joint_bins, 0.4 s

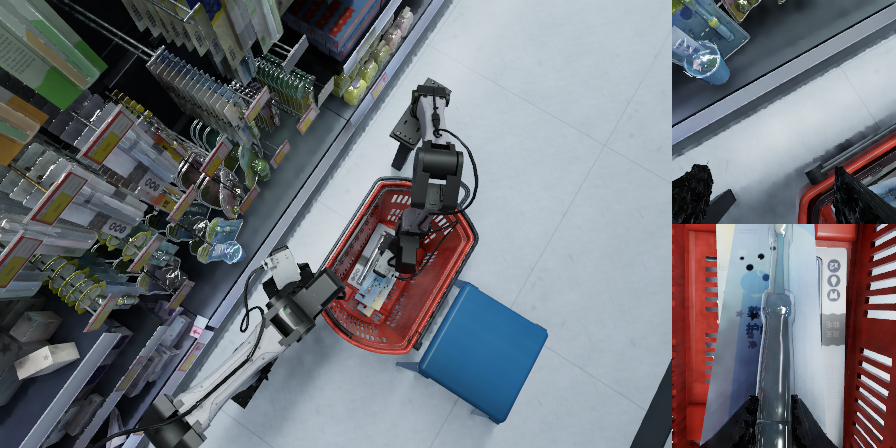R joints 116 149 64 10 8 22, -151 -35 217, 2 31 -95, 100 4 3, 18. L joints -103 66 47 -60 -32 -68, 43 178 550, 48 -27 -83, -52 -85 -2, 62. Camera -89 173 1488, 11 -16 -98, -84 -55 0

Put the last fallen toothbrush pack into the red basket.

132 157 131 153 129 132 34 128 128 128 128 128 128 168
